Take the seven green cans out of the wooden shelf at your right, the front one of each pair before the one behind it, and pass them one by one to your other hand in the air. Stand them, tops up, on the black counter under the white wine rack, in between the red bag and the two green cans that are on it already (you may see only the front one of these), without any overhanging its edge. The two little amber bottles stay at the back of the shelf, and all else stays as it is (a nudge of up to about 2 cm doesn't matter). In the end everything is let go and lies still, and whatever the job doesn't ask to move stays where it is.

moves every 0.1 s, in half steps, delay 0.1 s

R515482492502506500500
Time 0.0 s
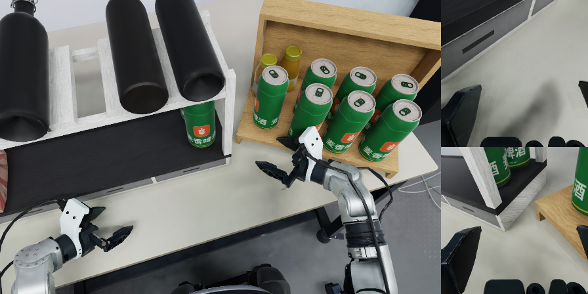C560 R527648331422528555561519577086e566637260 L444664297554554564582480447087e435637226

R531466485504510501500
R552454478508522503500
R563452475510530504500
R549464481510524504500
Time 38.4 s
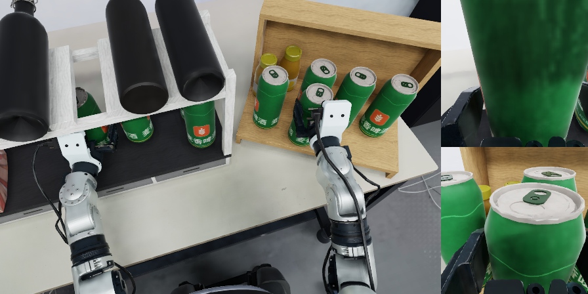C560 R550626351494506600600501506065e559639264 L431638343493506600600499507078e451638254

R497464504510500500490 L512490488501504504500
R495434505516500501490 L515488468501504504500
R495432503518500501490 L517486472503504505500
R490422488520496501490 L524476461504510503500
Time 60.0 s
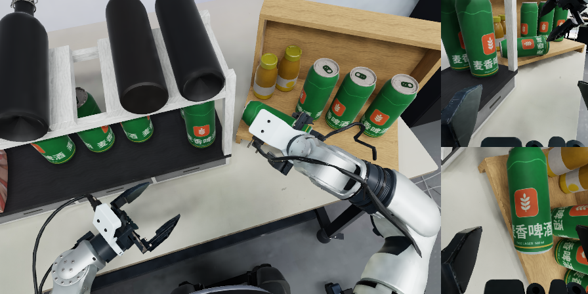C560 R533634331492573568551445566085e566602278 L475632296571505570570498429085e446645222

R538512516483510489500
R534506515489510490500
R526502512493508493500
R520500511495504495500e496476499
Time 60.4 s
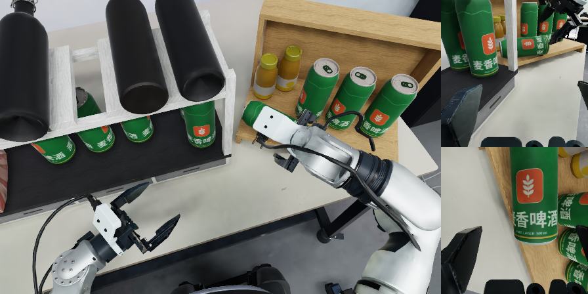C560 R537637332499580559550449570085e565597279 L475632296571505570570498429085e446645222

R519498511494504497500e496474499
R519502509492506497500
R521506507490506496500
R519500509492506497500
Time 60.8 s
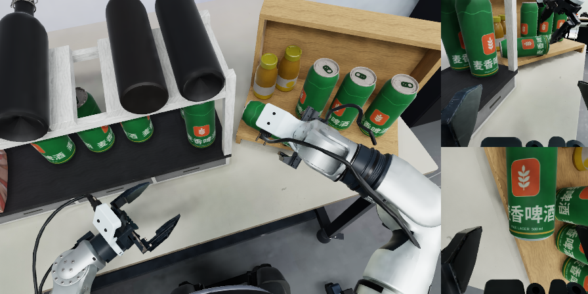C560 R540638333502583556549450572085e564594279 L475632296571505570570498429085e446645222

R515494510
R509494507
R505492507
R503490507
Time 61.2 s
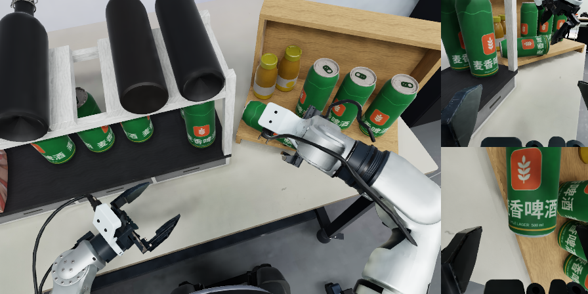C560 R542638334505585553548452573085e563593279 L475632296571505570570498429085e446645222

R503490507
R503490507
R503490507
R503490507
R503490507
R501490504
R500492502
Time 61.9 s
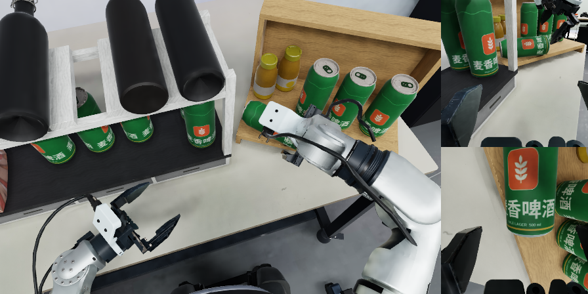C560 R542638334505585553549452572085e563593279 L475632296571505570570498429085e446645222

R502496500
hold
hold
R492506515502498502500
R483514530
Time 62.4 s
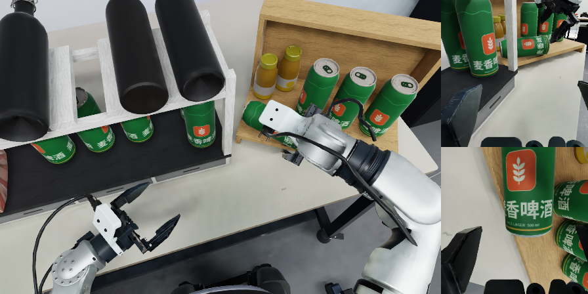C560 R541637335504584554549451572085e562593280 L475632296571505570570498429085e446645222

R476526547502496500500
R475534555
R479536557500498498500
R486534552
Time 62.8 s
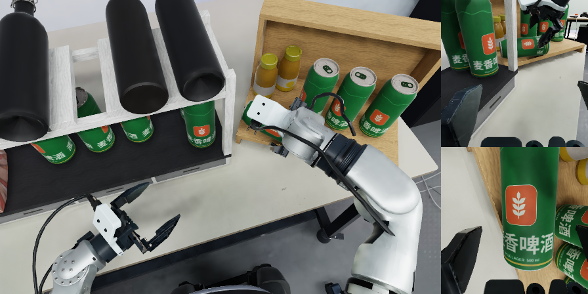C560 R535642342501584554547452574085e556596283 L475632296571505570570498429085e446645222

R498526540
R501524531502502498500
R504522527
R500520524
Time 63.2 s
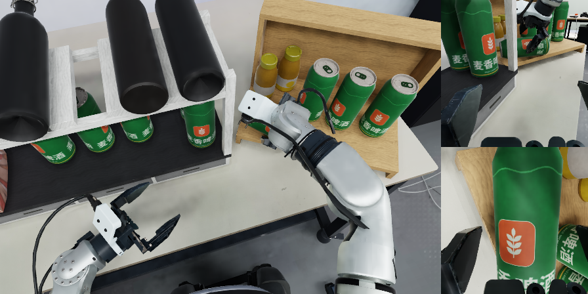C560 R532647349501584555547451574085e548599286 L475632296571505570570498429085e446645222

R503516521
R508514515500500498500
R509510509
R507508509
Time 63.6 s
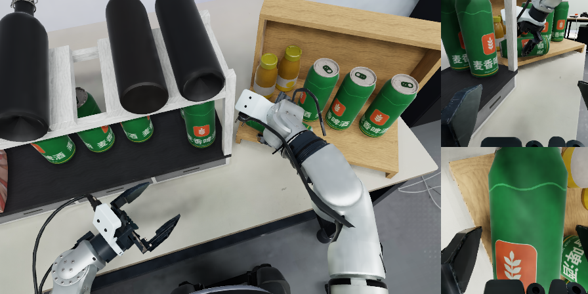C560 R531649352500583555547451574085e543602286 L475632296571505570570498429085e446645222

R505512509
R504514511
R508512511
R511506508501502496467
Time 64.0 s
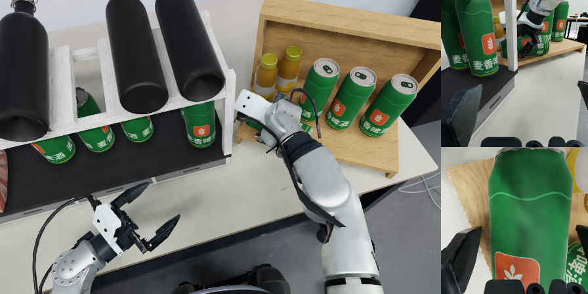C560 R529651354499584555547452574085e539604286 L475632296571505570570498429085e446645222

R514502504501502496467
R512502502501502496480
R512500502501502496487
R512500502501502496487
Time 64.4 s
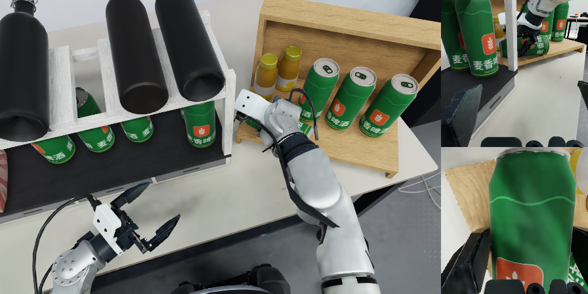C560 R529652354499584555547452574066e537605286 L475632296571505570570498429085e446645222

R512500502501502496487
R512500502
R512500502
R512500502
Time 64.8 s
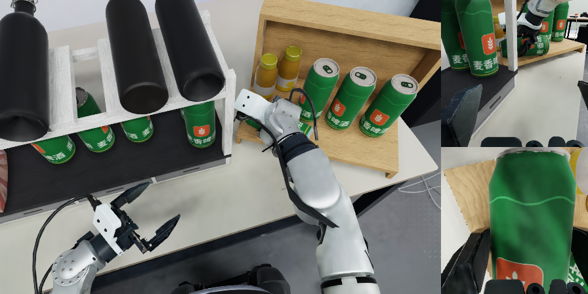C560 R529652354499584555547452574066e537605286 L475632296571505570570498429085e446645222

R512500502
R512500502
R512500502
R512500502
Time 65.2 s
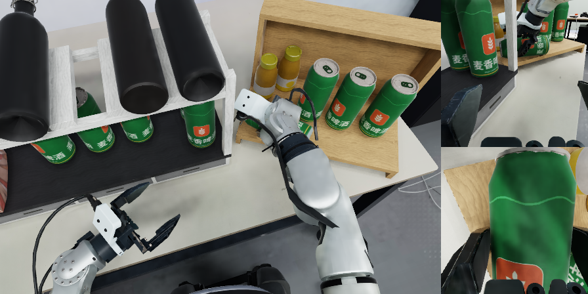C560 R529652354498584555548453574066e536605286 L475632296571505570570498429085e446645222

R512500502
R512500502
R512500502
R512500502
R507484505505500497490
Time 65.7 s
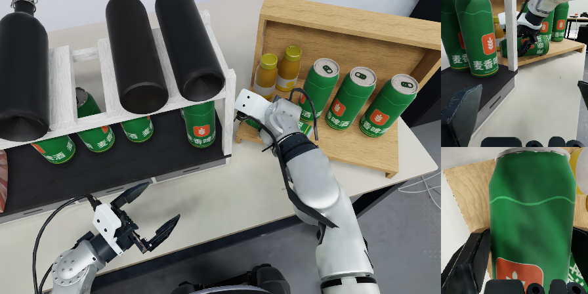C560 R529652354498584555547452574066e537605286 L475632296571505570570498429085e446645222

R501468508510500502490
R503446505512500504490
R498426500511500508490
R501422480516496513490
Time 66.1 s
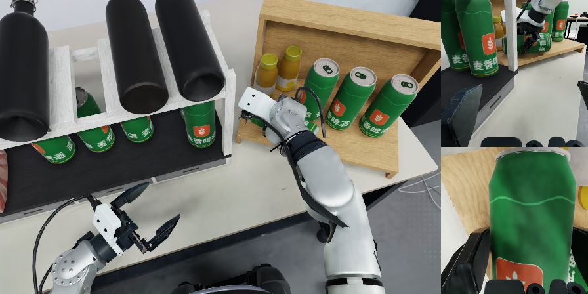C560 R533648354500583556548451572066e543603286 L475632296571505570570498429085e446645222

R508428461522494516490
R504440450522492518490
R483454439525486524490
R476460435532480531490
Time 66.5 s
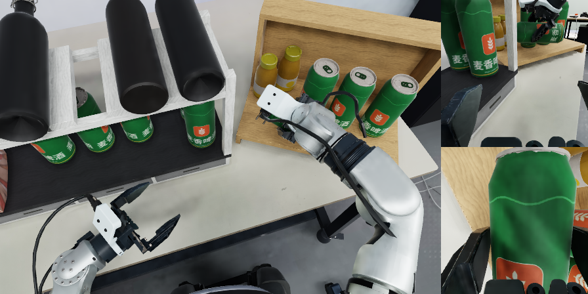C560 R540640347496577563552448567066e560598281 L475632296571505570570498429085e446645222

R474462433537480538490
R459456439538476542490
R439446448539474547490
R437440452537476546490
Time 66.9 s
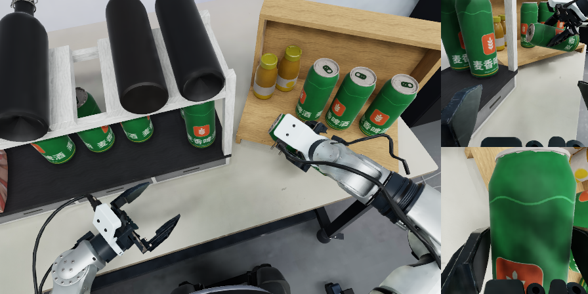C560 R541641334479567571557449565066e576600269 L475632296571505570570498429085e446645222

R436440456535478548490
R432440459533478550490
R427438462530478551490
R426434466530478551490
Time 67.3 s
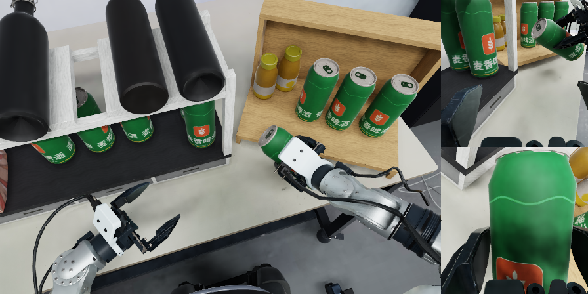C560 R534639325458550576562455564066e582601260 L475632296571505570570498429085e446645222

R424434468528480551490
R424436470527480549490
R420438471523478548490e497546504 L500506500
R421442471521478548490e495554507 L500512500
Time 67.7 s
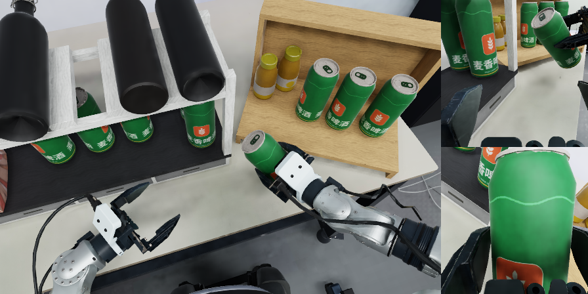C560 R523634319440529575566465567066e583604258 L475632296571505570570498429085e446646222

R425438474521480548490 L500520500
R425428478522480550490 L500526500
R426438478519480549490 L500526500
R426446478515480549490 L500528500
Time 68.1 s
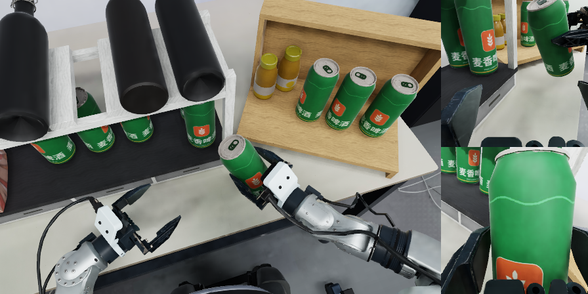C560 R509630314427508568565478573066e580615260 L475635296571505570570497429085e447646221

R428448479513480547490 L500524500
R436450480512480542490 L502520500
R454452485511484534490 L502514498
R463454488509486530490 L502510498
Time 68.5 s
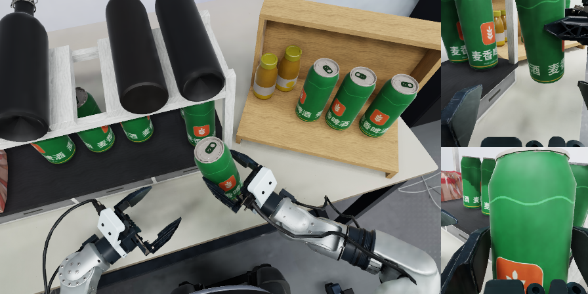C560 R497627311421490560561490579066e574625264 L475638296571505570570498429085e448647220

R467456489508488528490 L500506498
R468456487508488528490 L502504498
R474456486508490526490 L502504498
R483456489508492524490
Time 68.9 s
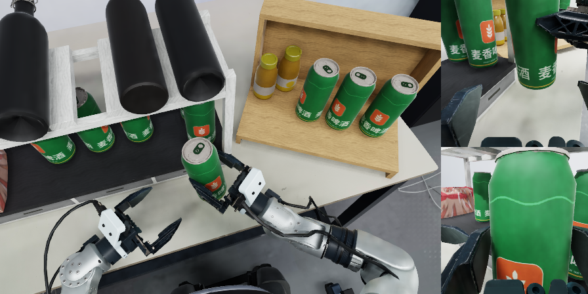C560 R491626310419482555557496582066e569630266 L475638296571505570570498429085e448647220

R485458490509492522490 L502504498
R485458490507492521490
R483458489507490521490
R486458488507490521490
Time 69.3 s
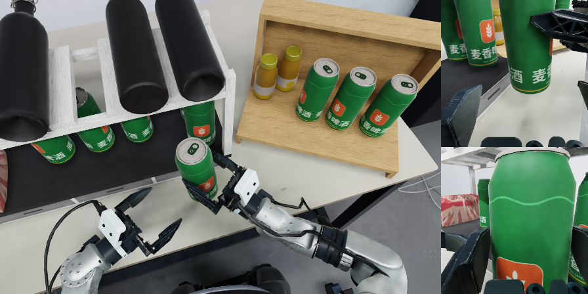C560 R488626310418477553555498584066e566632266 L475639296571505570570498429085e448647220

R487458490507492521490
R493460491507496517490
R499460492508496515490
R501460492508496513490
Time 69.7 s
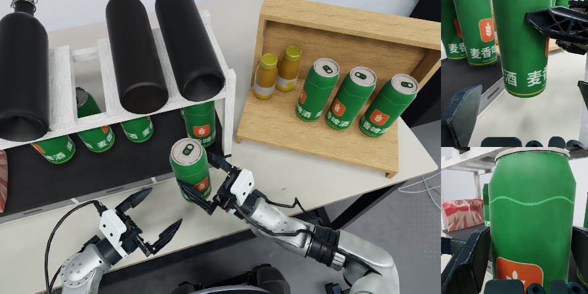C560 R485625310418474551553500585066e563634267 L475639296571505570570498429085e448647220

R501460492506496515490
R501458492506498515490
R501458492506498515490
R501460492506496515490
R502460490506496515490
R502460490506496515490 L512508514
R501458492506498515490 L526516526
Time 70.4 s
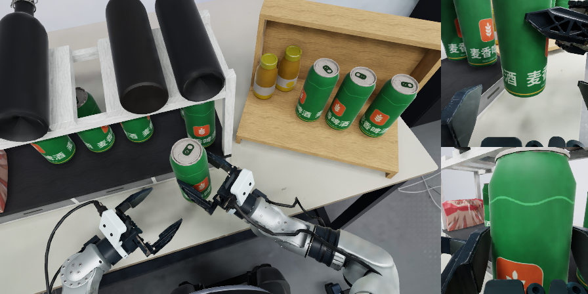C560 R486625310418474551553500585066e563634267 L475639296572505570570498428085e449647221

R501460492506498515490 L540522541498500498500
R502460490506496515490 L545524548
R502460490506496515490 L547520548496500497500
R502460490506496513490 L545516546
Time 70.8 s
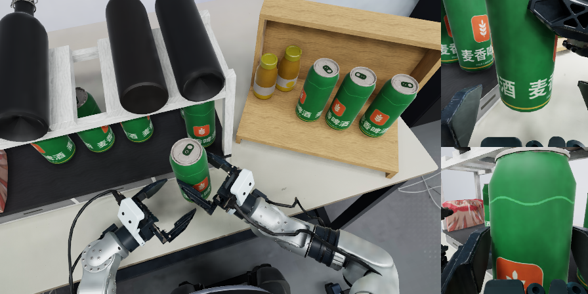C560 R485625310418474551553500585066e563634267 L482642303572504569570496428085e452649226

R501460492506498513490 L540510539
R501460492506498513490 L535506534
R500460490506496515490 L525504524
R500458490506496515490 L520502517
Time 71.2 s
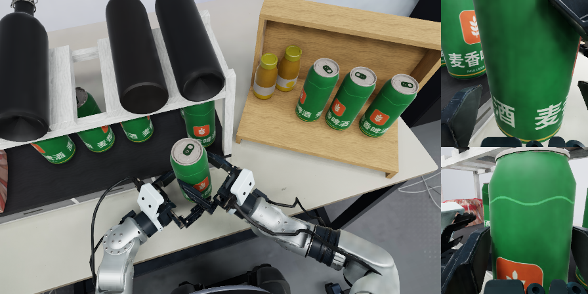C560 R486626310418474551553500585066e564634267 L489643309572504569570495428085e455649233

R500458490506496515490 L511500510500500502467
R502458490506496515490 L507498505502500500467
R502458490506496515490 L504498503502500500480
R502458490506496515490 L504498501502502500487
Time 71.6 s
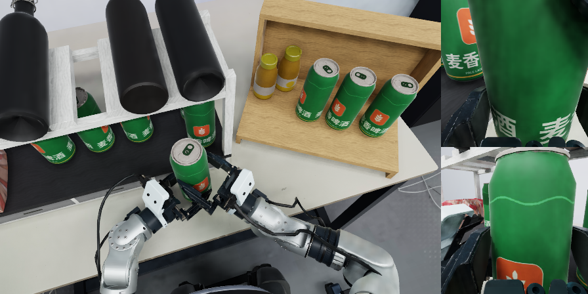C560 R486626310418474551553500585066e563634267 L490644311571505570570495429066e456649234

R500458490506496515490 L504498501500502500487
R500458490506496515490 L504496501500502500487
R503476492502498511520 L508480503506502499490
R503496492499498506520 L511462508512502498490
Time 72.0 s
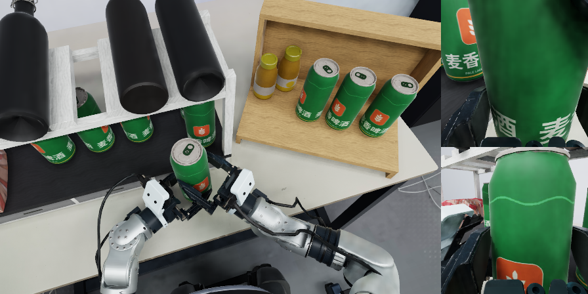C560 R486626310418475551553500585066e564634267 L490644311571505570570495429066e456649234

R524510488496502499514 L500458512515500496490
R543520483493504495500 L491452519517498497490
R566506482493510495500 L483454520515492496490
R573496487494514497500 L481456519513488496490
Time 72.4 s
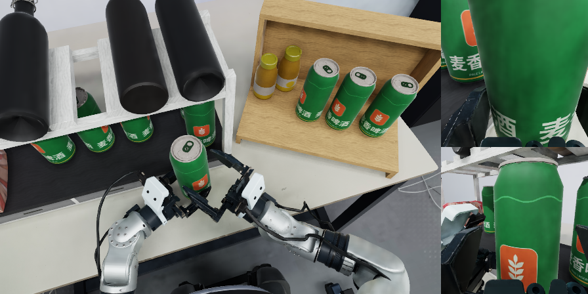C560 R491625308419473552554500584084e568632264 L489643313570505571572496430066e456649235

R570494493494514497500 L485456516511488496490
R571494501492518499500 L487450516512486498490
R576494508490522496500 L489448517512484498490
R581496511490526496500 L489446519512482498490
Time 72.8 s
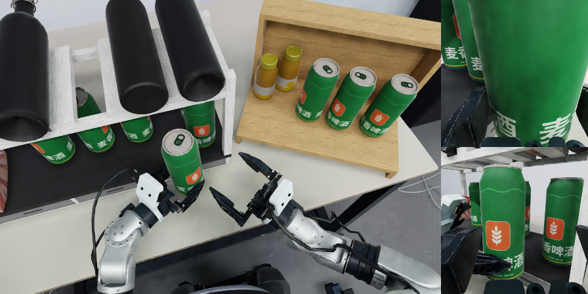C560 R504625307424477561562499578084e577627258 L486641315563506577578496437066e456649236

R553498508492516499500 L494452513512488498490
R553498510492518499500 L492458513512486500490
R566500516490522496500 L490458515514484500490
R582502519489526494500 L487456516514480500490
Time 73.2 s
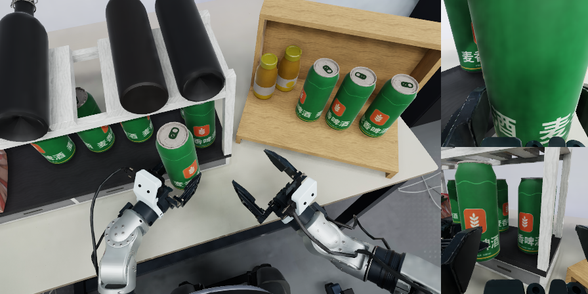C560 R516624309431482570571499570084e582620253 L483639317555506583583496445066e458649236

R582500521488528496494e521460467 L487460516512478500490
R584500521486530498494e517460468 L487464516512476500490
R582498521488528496500 L487466516512478500490
R581496523488528496500 L489468517512478502490
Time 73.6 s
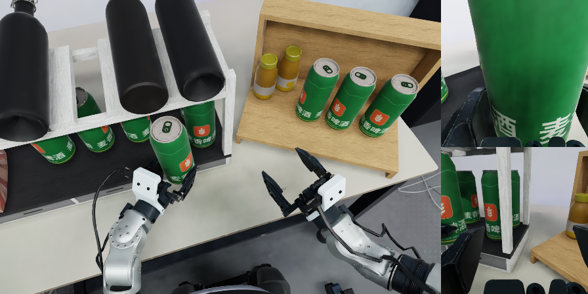C560 R530624313443489582582500557079e586612248 L480637319543506590590496458066e460650236

R583500523488530496500 L492468515512478502490
R587504524486530496500 L492466515512480502490
R590504522486530496500 L492466515514480502490
R590504522486530498500 L492468515512478502490
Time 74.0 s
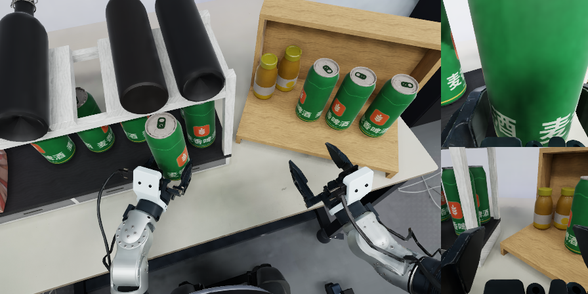C560 R544623316457495590590500543079e587604246 L477638322529506595596497471066e463651237

R588506522486530498500 L494464515514478500490
R590506522486530498500 L493464517514480502490
R592506523486532496500 L491464519514480502490
R592506523486532496500 L493462519514480502490
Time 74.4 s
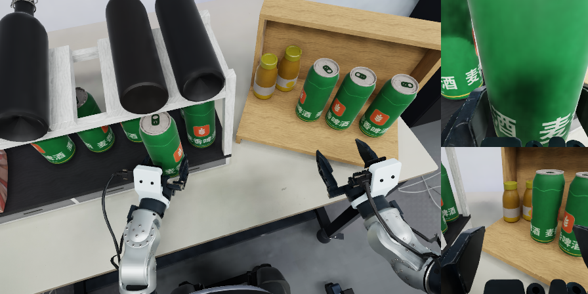C560 R558623320472501596596501528079e586596246 L474638324515507599599497485066e467651237

R592508521486532498500 L495460521514480502490
R594508519484532498500 L494460525514478502490
R594510519484530498500 L494462527514480502490
R591512516484528498500 L495464534514484502490
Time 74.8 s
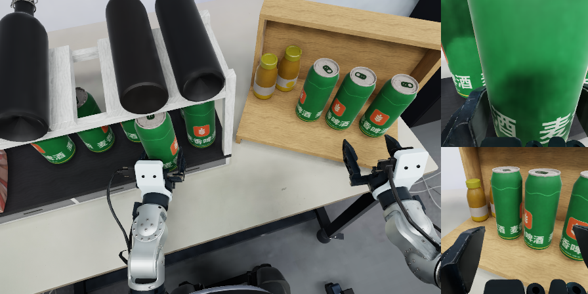C560 R570622323487506599599502513079e585591246 L471638327502507600600498498066e470650239

R581512515484526498500 L496464538514488502490
R569508513488522498500 L498464536514490502490
R557506509490520498500 L499464530514492502490
R544506505492514499500 L504462523514496502490
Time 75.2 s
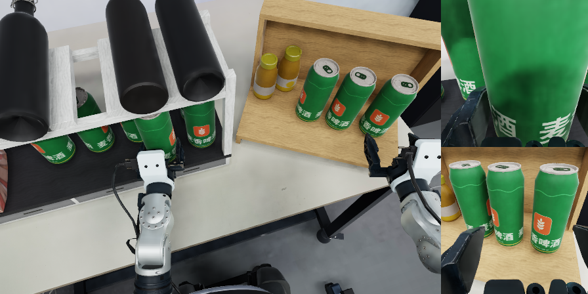C560 R584623326501514599600502498079e584589247 L469639332492508599600499508066e472649244

R536506504492512499500 L507460521516500502490
R534502505492510497500 L507458521516500502490
R532502505494510497500 L509458520516502502490
R532504503494510497500 L509456520516502502490
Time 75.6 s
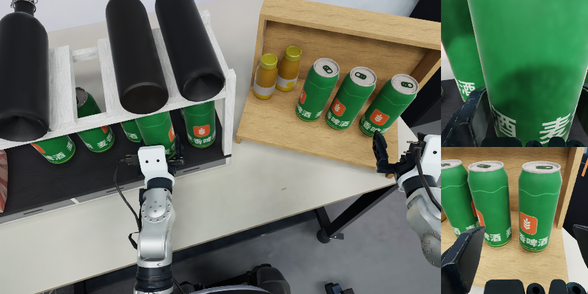C560 R588623327507516598600502493079e584589247 L468640335490508599599499510066e472648246

R530502503494510499500 L509454518516502502490
R530504503494510499500 L509454520516502502490
R528506500494510499500 L509454518516502502490
R525512496492508499500 L510454514516502502490
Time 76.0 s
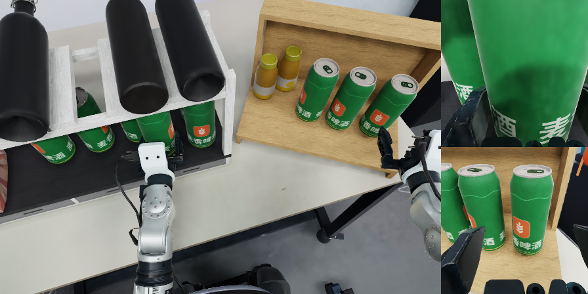C560 R591622328509517598599502490079e584589247 L468641337489508599599499511066e472647248

R519508497494506499500 L511452510516502501490
R517508495494504499500 L511450508516502501490
R517510495494504497500 L511450508516502502490
R517510495494504497500 L513450508516502502490
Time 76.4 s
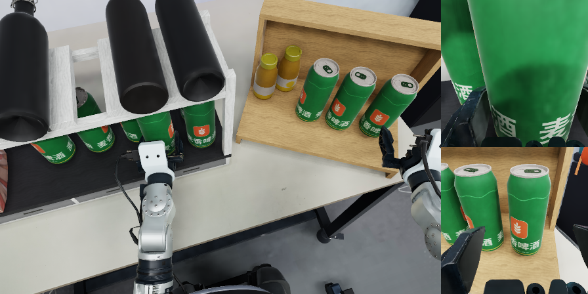C560 R591623329510517598599502489079e585590247 L467641338489509599599499512066e472647248

R517508495494504497500 L513450508516504502490
R515506496496504499500 L513450508516504502490
R515506496496504499500 L515450508516504502490
R515506496496504499500 L515450508516504501490
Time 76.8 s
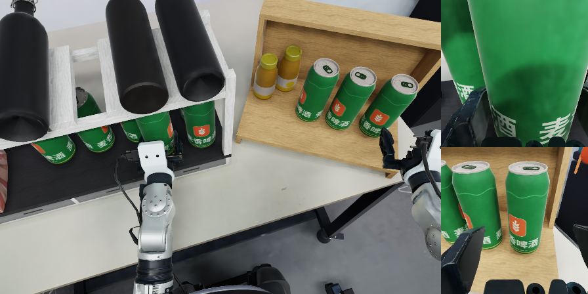C560 R592623328510518598599502489079e585590247 L467641338488509599599499512066e472647248

R515508496494506497500 L515450508516504501490
R515506496494504497500 L513450508516504502490
R513506496496504497500 L513450508516504502490
R513504496 L515452508516504502490
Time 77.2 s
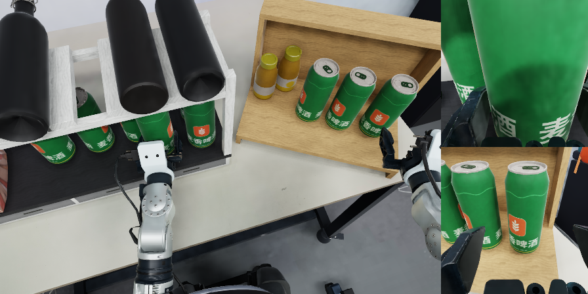C560 R592623328511518598599502489079e585590247 L467641338488509599599499512066e472647248

R513502496 L515452508516504501490
R511504496 L515452508516504501490
R511504498 L513450508516504502490
R511504498 L513450508518504503490
